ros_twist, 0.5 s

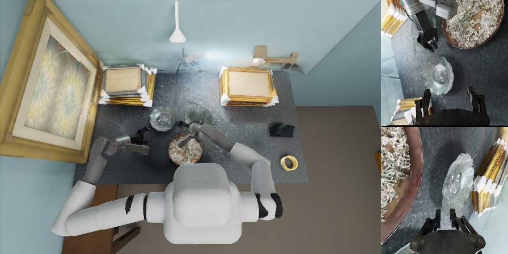R 461 116 60, 40 66 -64, 33 55 77, 18. L 351 278 198, 38 -55 -74, -77 25 -58, 72. Camera 58 34 1259, 31 0 -95, -2 -100 -1

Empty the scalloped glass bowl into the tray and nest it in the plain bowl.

right_twist: {linear: {x: 0.001, y: 0.001, z: -0.004}, angular: {x: 0.00, y: 0.00, z: 0.00}}
right_gripper: {position: 0.019}
left_twist: {linear: {x: 0.000, y: 0.000, z: 0.000}, angular: {x: 0.00, y: 0.00, z: 0.00}}
left_gripper: {position: 0.072}
